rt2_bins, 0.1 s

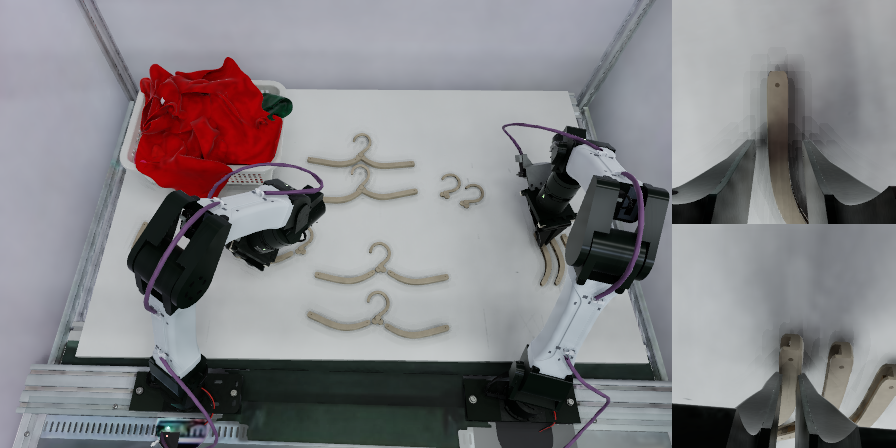R 334 -403 16, -1 0 -100, 23 -97 0, 11. L 277 218 21, 16 65 -75, 97 -24 0, 32. Camera -156 15 947, 48 2 -87, 3 -100 -1

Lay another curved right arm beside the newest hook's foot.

0 128 128 131 128 128 128 255 128 128 131 128 128 128 162
